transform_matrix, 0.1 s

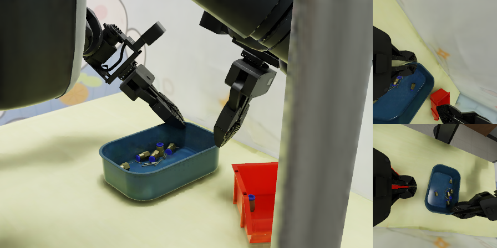R 350 -78 109, -24 27 -93, 95 27 -17, 0. L 416 117 59, 46 -55 -70, -71 -70 8, 6. Camera -210 -628 498, 60 69 -41, 76 -65 0
right matrix: -0.205 0.949 -0.238 0.350 0.926 0.266 0.266 -0.078 0.316 -0.166 -0.934 0.109; gripper: 0.000
left matrix: 0.530 -0.713 0.459 0.416 -0.461 -0.697 -0.550 0.117 0.712 0.080 -0.697 0.059; gripper: 0.006

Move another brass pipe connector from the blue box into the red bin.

right matrix: -0.207 0.949 -0.237 0.349 0.926 0.269 0.267 -0.078 0.317 -0.165 -0.934 0.110
left matrix: 0.531 -0.713 0.458 0.416 -0.461 -0.697 -0.549 0.116 0.711 0.081 -0.699 0.059; gripper: 0.001
